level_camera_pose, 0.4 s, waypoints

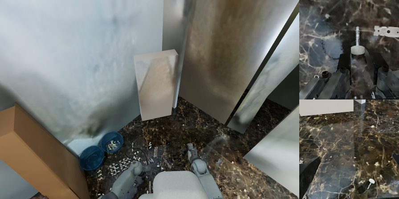R 273 1300 614, -13 56 82, 99 -1 16, 101. L -81 1511 405, 21 98 3, 14 1 -99, 20. Camera 1545, -2 74 67, 100 3 0
R568825404487556582599499516101 L480878351521598503514501401020

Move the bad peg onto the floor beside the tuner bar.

L478879355521598502510500401014
